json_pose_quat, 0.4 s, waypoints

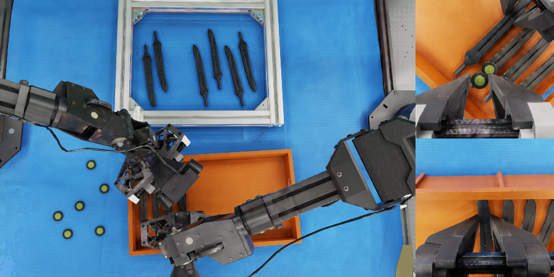R -187 30 17, 11 0 -99, -7 100 -1, 12. L -96 63 42, -27 -31 -91, -76 65 1, 20. Camera -162 16 787, 19 -4 -98, 1 -100 4
{"right": {"position": [-0.187, 0.030, 0.017], "rotation": [0.056, -0.033, 0.998, -0.004], "gripper": 0.012}, "left": {"position": [-0.096, 0.063, 0.042], "rotation": [0.192, 0.412, -0.887, 0.083], "gripper": 0.020}}

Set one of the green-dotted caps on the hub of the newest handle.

{"right": {"position": [-0.188, 0.029, 0.015], "rotation": [0.055, -0.034, 0.998, -0.005], "gripper": 0.005}, "left": {"position": [-0.097, 0.053, 0.052], "rotation": [0.202, 0.410, -0.884, 0.097], "gripper": 0.013}}
